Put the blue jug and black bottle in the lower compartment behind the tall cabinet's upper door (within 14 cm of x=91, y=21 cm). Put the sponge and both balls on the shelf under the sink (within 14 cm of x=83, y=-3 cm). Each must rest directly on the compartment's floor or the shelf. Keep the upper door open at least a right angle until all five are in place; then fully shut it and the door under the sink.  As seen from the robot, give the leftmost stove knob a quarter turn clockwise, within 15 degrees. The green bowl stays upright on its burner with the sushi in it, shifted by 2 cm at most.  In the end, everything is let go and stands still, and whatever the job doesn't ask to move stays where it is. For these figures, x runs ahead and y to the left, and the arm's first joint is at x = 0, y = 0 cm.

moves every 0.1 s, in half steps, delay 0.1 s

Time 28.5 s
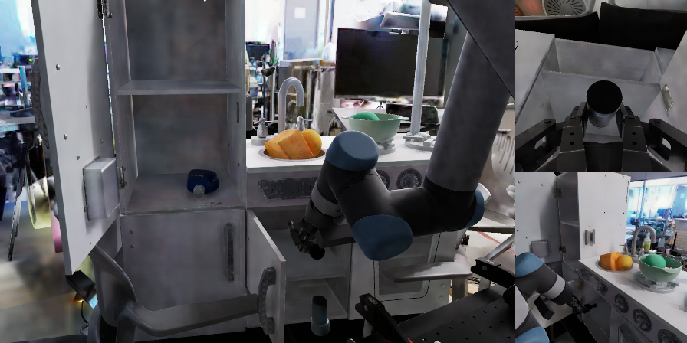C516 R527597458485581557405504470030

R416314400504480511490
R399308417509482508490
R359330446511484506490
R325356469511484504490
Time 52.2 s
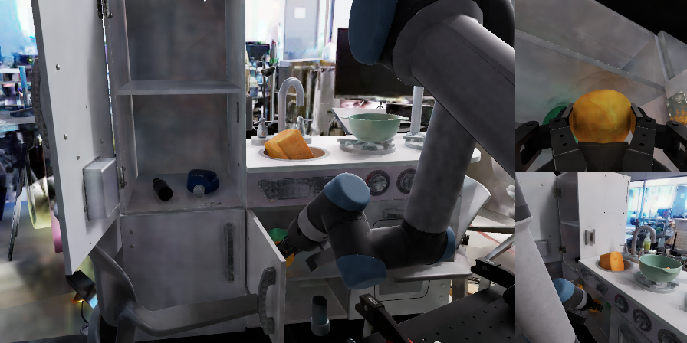C516 R512616481461572557420505440053

R493512537507492516490
R497506526504494511490
R499502516503496507524
R500500512502498502524
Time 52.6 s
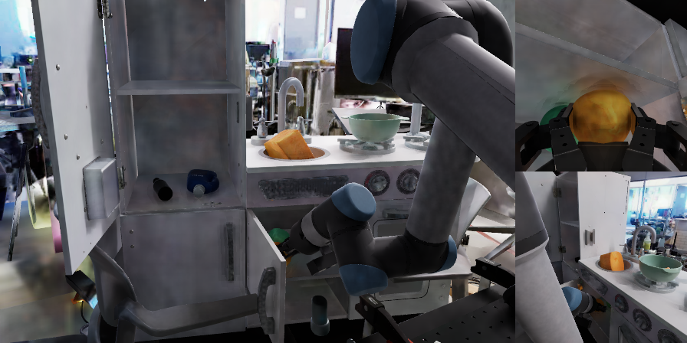C516 R511618485454567557422500437053

R501498508502500502524
R501498508502500500524
R501498506502500500522
R499498504500500500507
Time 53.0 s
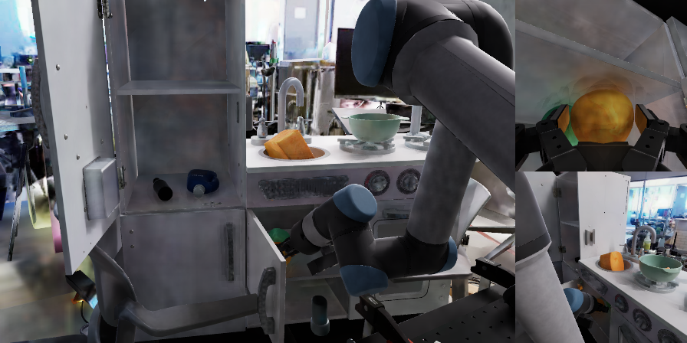C516 R511619486453567558423500436074

hold
hold
hold
hold
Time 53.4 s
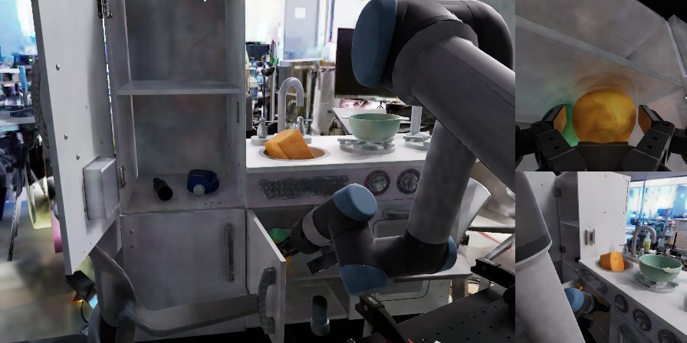C516 R511618486453567558423500436077

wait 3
R510496492501504492500
R517494483500510486500
R534490468499516471500
R547486454498522463500
R569470431495530446500
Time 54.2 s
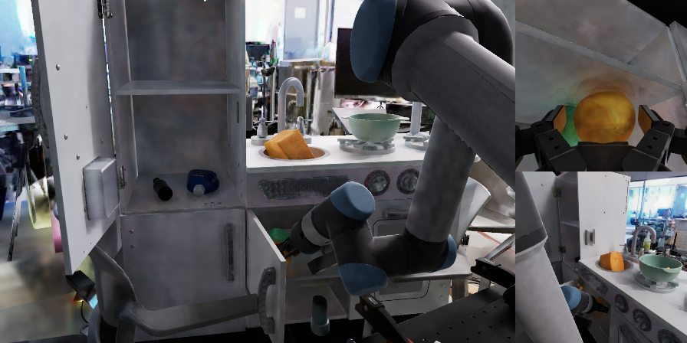C516 R513618485458569559421504439077

R591454411492538433500
R587430410489542445500
R578412414489542459500
R563384410494546489505
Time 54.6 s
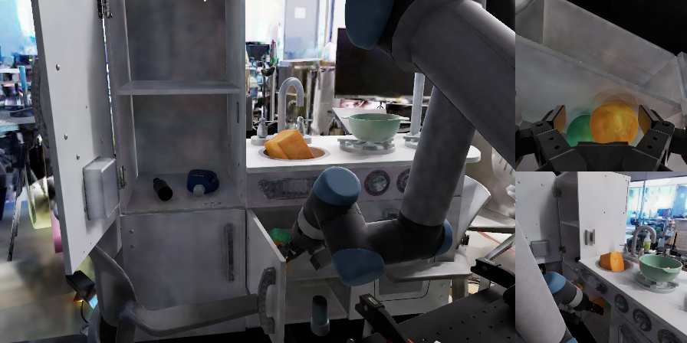C516 R522614476484578561416521451077

R552362402501550514505
R535336405507544528505
R525318407510534532505
R508302434514514525500
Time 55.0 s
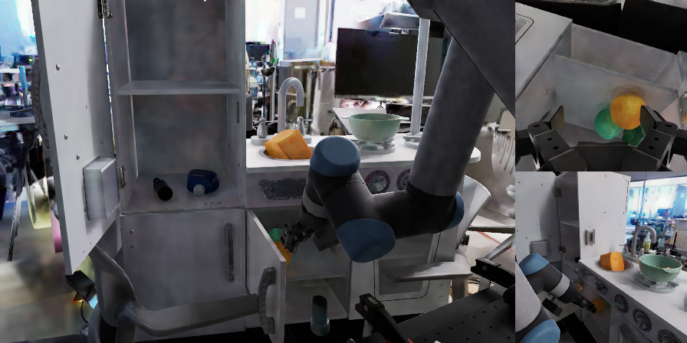C516 R528598465496579562408520468081

R493290458515498517500
R483286483515484507500
R476286498516476499500
R473290513516474491500
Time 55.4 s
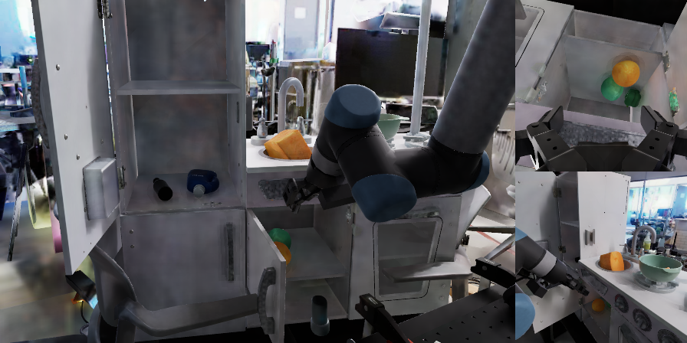C516 R528573459491574566405514471082

R473294524517476487500
R471328562517480487500
R467362596516484489500
R465414630516486493500
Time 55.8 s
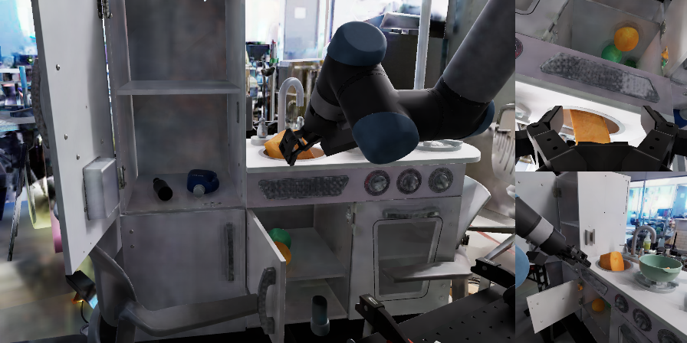C516 R525549463487570570410521462082

R462454654515490497500
R470484635511492498500
R476504610508496499500
R485510572
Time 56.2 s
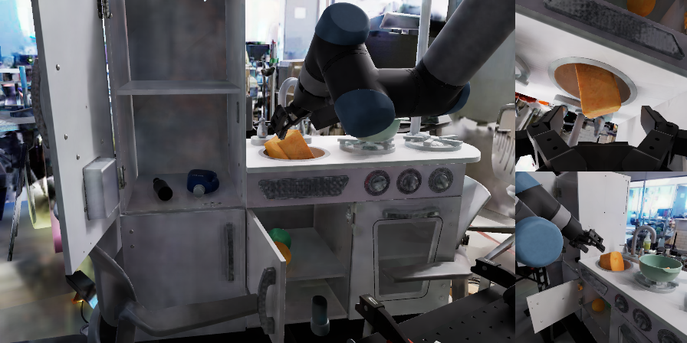C516 R520541479485566574412525460082

R492510543
R496508524
R498506514
R499506508
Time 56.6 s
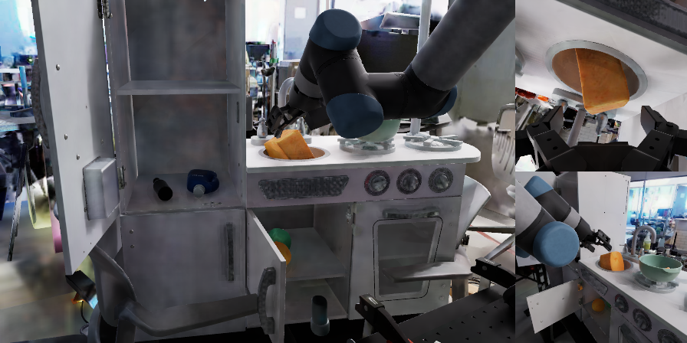C516 R519542485485565575412526460082

R499504506
R501504504
hold
hold
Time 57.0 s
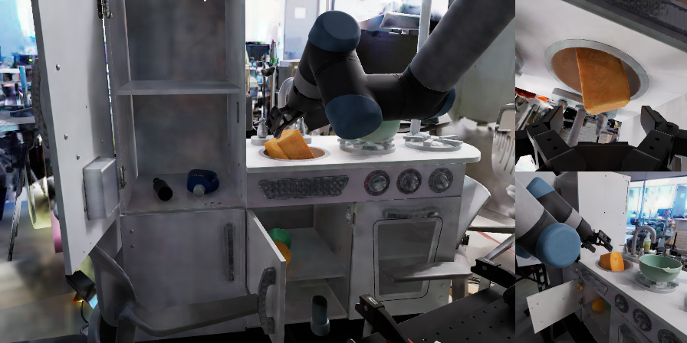C516 R519542486485565575412526460082

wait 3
R490528525502498500500
R481558551504496499500
R479562561
R481560562
R489546553
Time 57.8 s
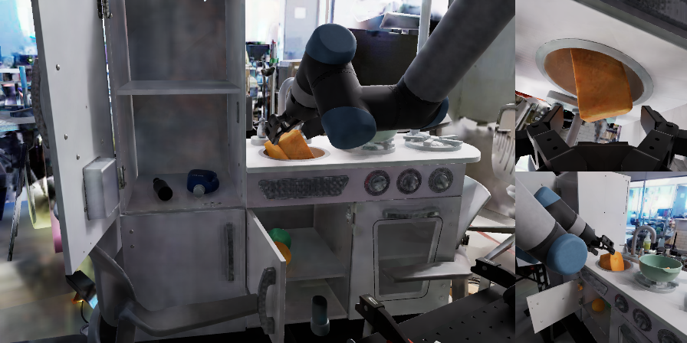C516 R517547491484564575413526459082

R497536542
R499524528
R501514518
R500508510
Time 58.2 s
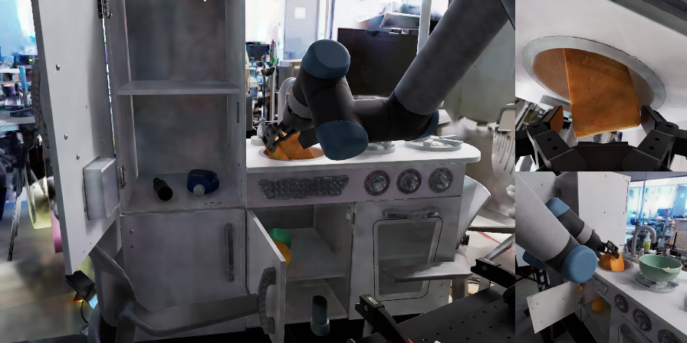C516 R516552496484563576413527459082

R501504506
R499502504500500500460
R500502502500500500460
R500500502500500500460
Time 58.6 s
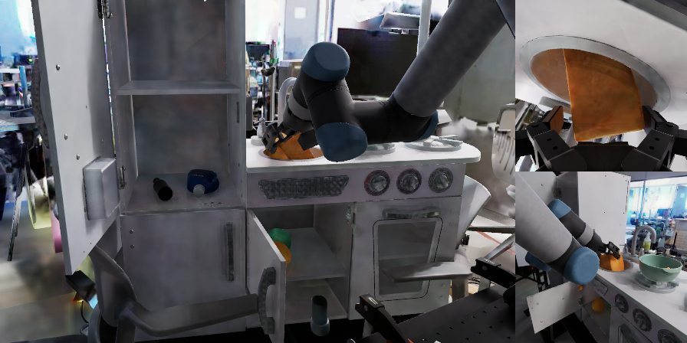C516 R517553497484563576413527459082

hold
R500500500500500500460
R500500500500500500460
R500500498500500500460
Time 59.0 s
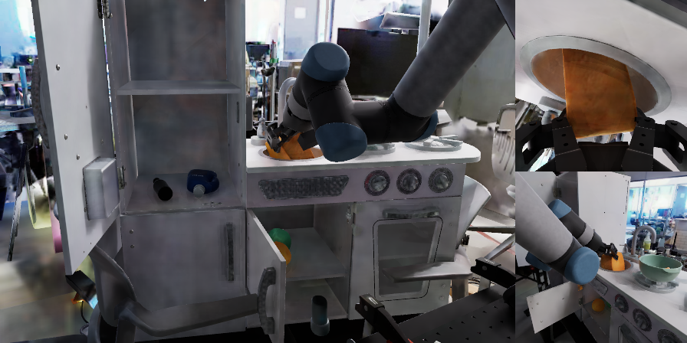C516 R516553497484563576413527459049

R500500498500500500460
R498480500498502500460
R498458502
R495410503496504497490
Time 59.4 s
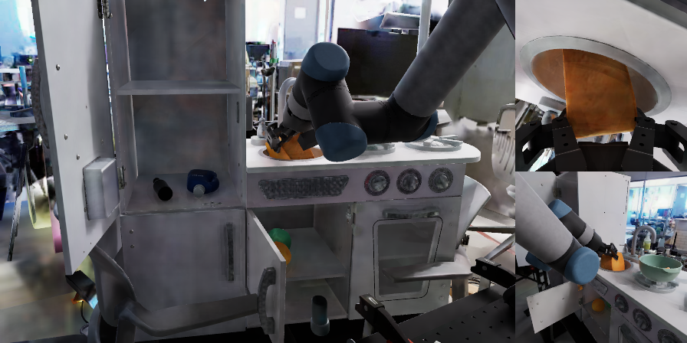C516 R516552497484564575413527459049

R493364503496506497490
R493338503496506497490
R494326501498506498490
R500330490
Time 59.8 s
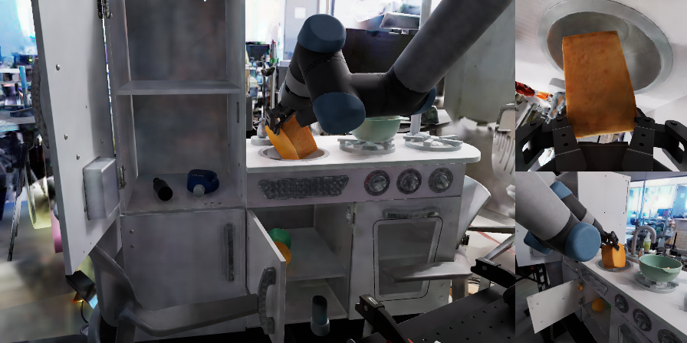C516 R516540498486565574413527460049

R504338478
R514382446500506502490
R521422418497508504490
R536480368495514505490
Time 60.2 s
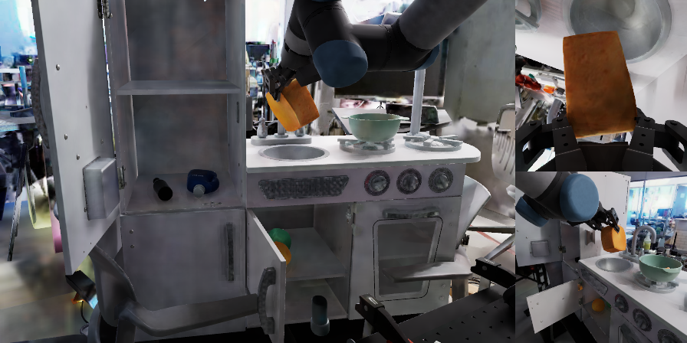C516 R516522496487566574412527461049

R549526326493518507490
R556548301492520509490
R558558291492520509490
R557572295492522511490
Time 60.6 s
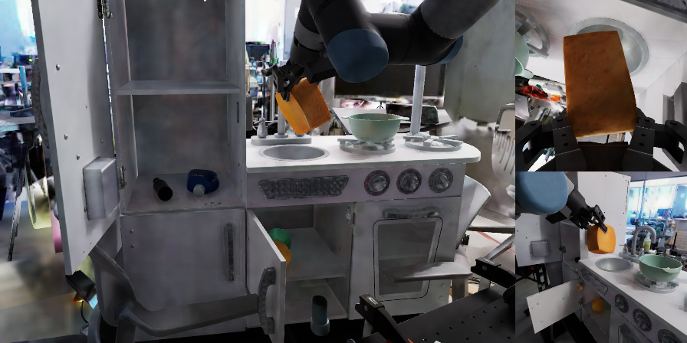C516 R521523478490568573409524466049

R556588303492524511490
R547626338494524513490
R538658369495524515490
R527688419495522517490
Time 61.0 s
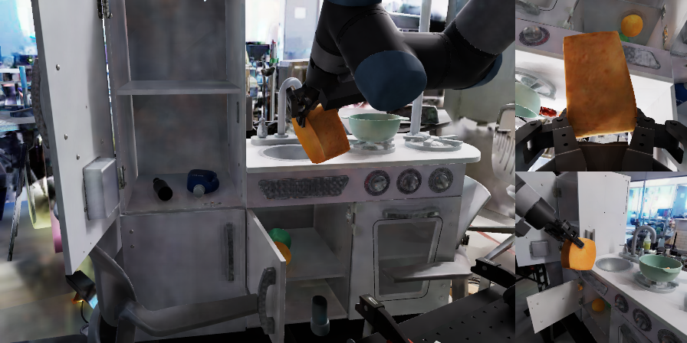C516 R528534455494570571405518474049

R516708458495520517490
R511718484491520517490
R509722497487520516490
R508722512481520515490
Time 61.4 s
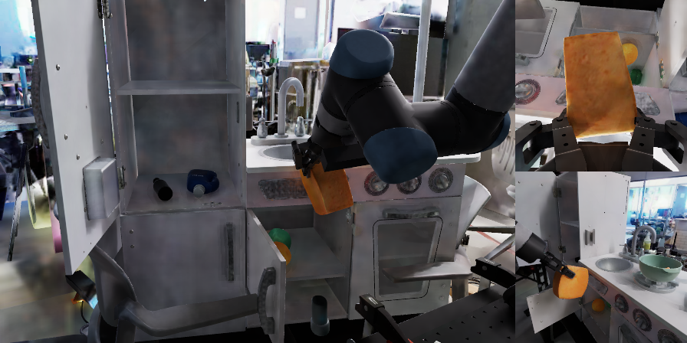C516 R530558448495571570402511483049

R508720522479520515490
R505694562483518513490
R502670600490516512490
R496626635502514513490
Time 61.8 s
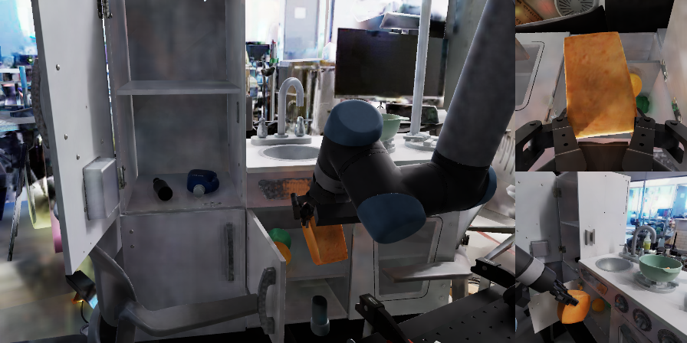C516 R531584452496576565401504490049

R492590659512510510490
R492568659536512513490
R491556653558512516490
R495550629564512516490
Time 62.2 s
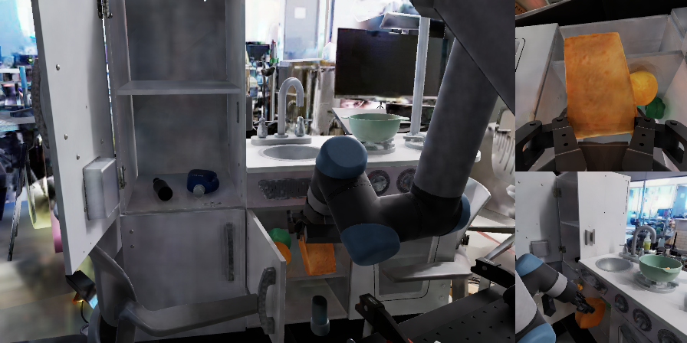C516 R530597469496572569400499495049

R501544606565512514490
R503536584551510509490
R504526570537510507490
R503518562524508504490
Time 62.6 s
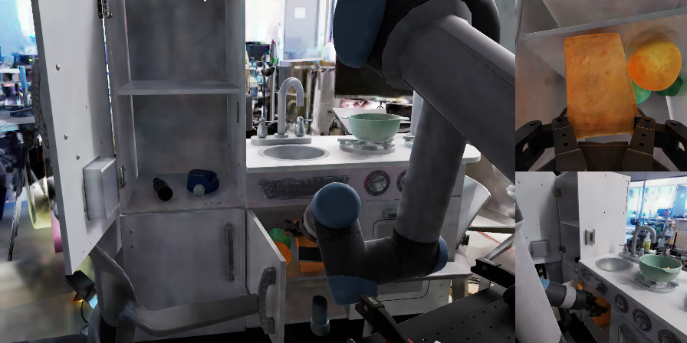C516 R529602484496552585400494499049

R502512559514508502490
R502508545508506501490
R501504531
R501502516502502500536
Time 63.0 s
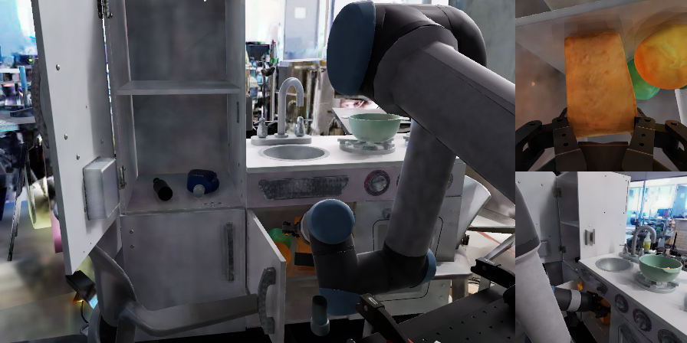C516 R529604490498546589400493501049

R503502509500502500536
R501502504500500500536
R502502502500500500536
R502502500500500500532
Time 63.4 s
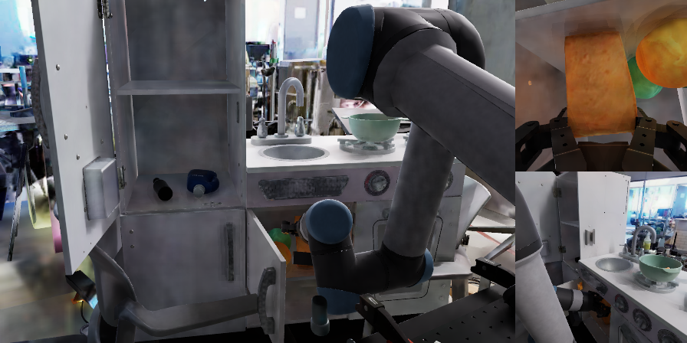C516 R529604492498545589400492502060

R502502500500500500517
hold
hold
hold
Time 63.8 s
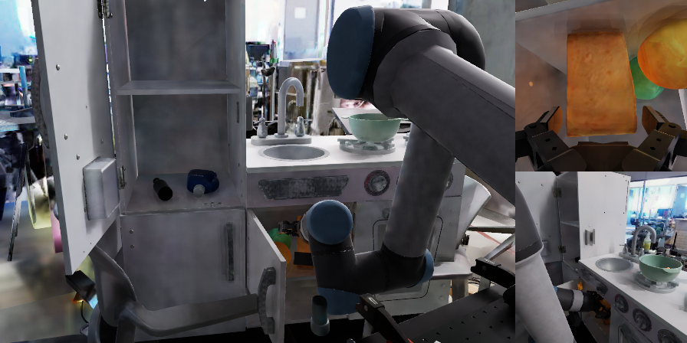C516 R529605492498545589400493502085

hold
R498500465488500500500
R497502428478500498500
R486494396459494489500
R474484373447488478500
R475472376434474472460
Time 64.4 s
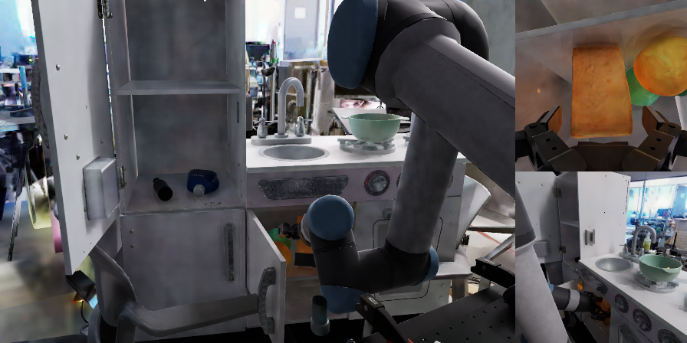C516 R529605486498553585400494502085

R481462381426460469460
R483436379437456477460
R484412373450456485490
R470380363470468497460
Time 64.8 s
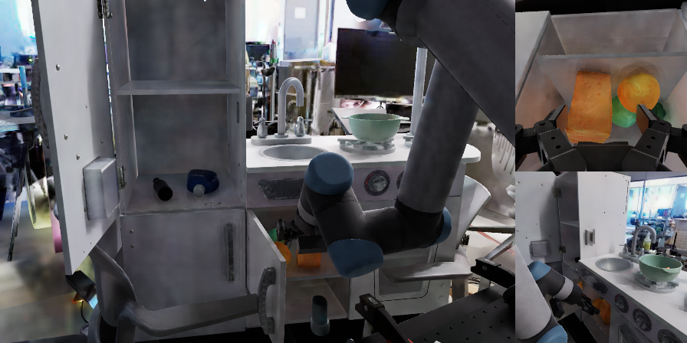C516 R526601472496574567401505488065

R455354354485478503460
R439340353497492508462
R428334355506502509462
R418336355507508507470
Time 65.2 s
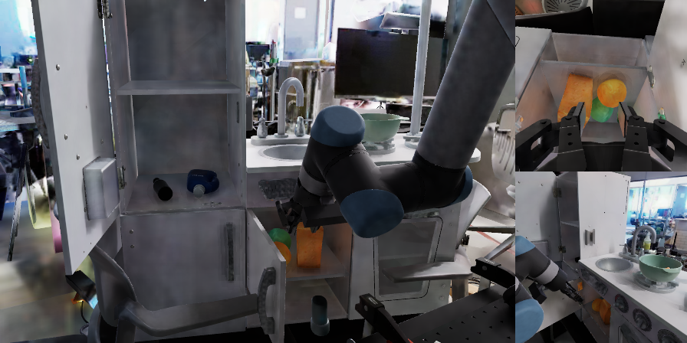C516 R521586455489580559403503477029

R412340354507512507484
R398354354505514505500
R386366352503516505500
R370386351502518502500
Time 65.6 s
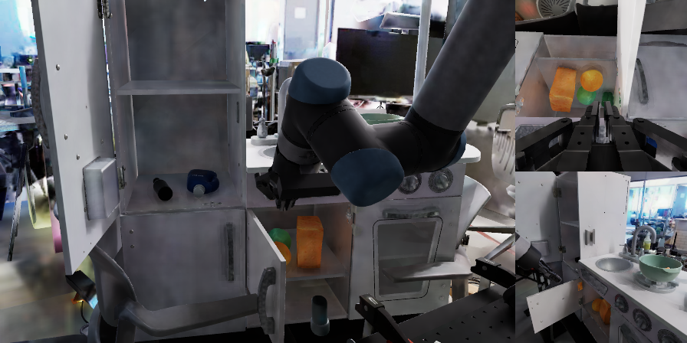C516 R510567438489578561402501482007

R356402352502520502500
R339424357502522500500
R328444362502524500500
R319458366502526500500
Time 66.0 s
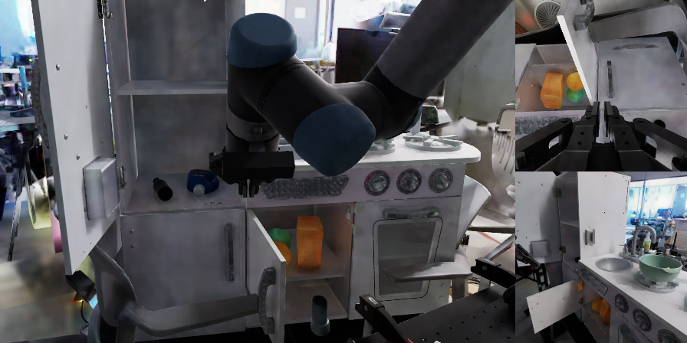C516 R493556421494578562401500490007

R316468370500526498500
R316474372500528498500
R316476372498528498500
R316476372498528498500
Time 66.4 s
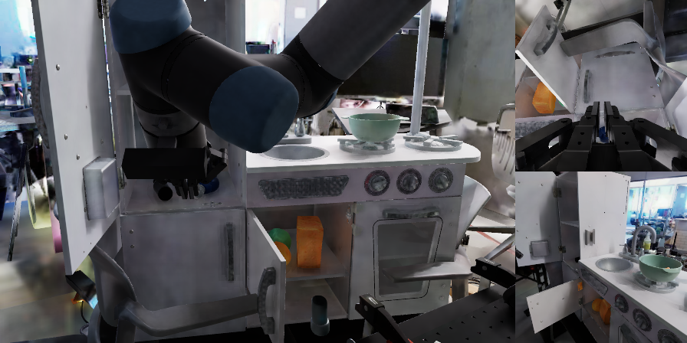C516 R471552406501578562400500501007

R316476372498528498500
R317478374498526498500
R317478378501526496500
R318486415502518498500
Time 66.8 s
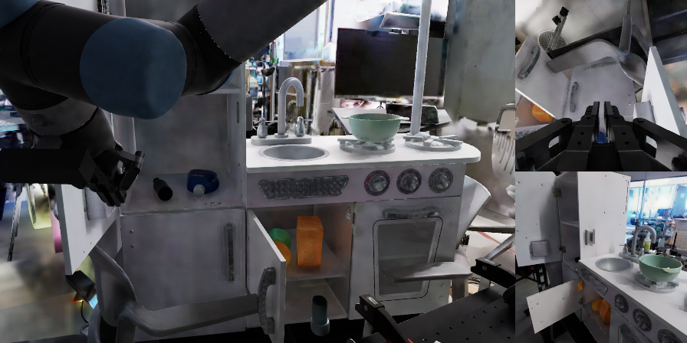C516 R449549391509579561401501513007

R318492451504512499500
R341496502504506499500
R365500541
R412500582504500501500
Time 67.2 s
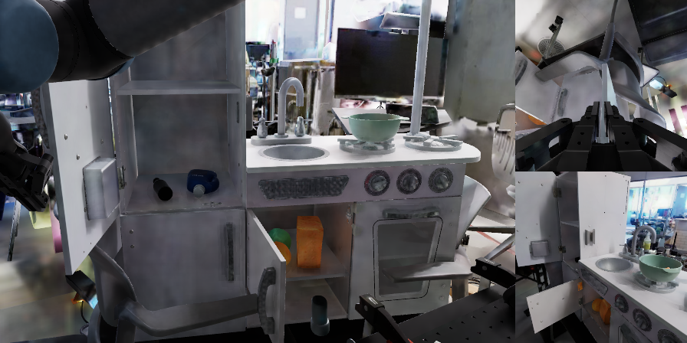C516 R427548384513578561402502519007

R454500610506498501500
R480500610506498501500
R494500603506498501500
R499500573
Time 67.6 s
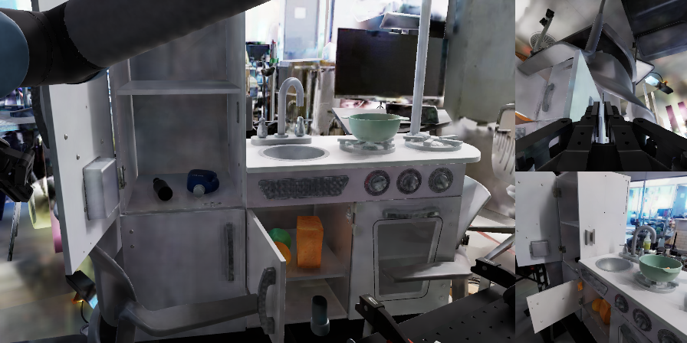C516 R419549395513577562402501518007

R500500547
R499498526
R500498514
R501498508
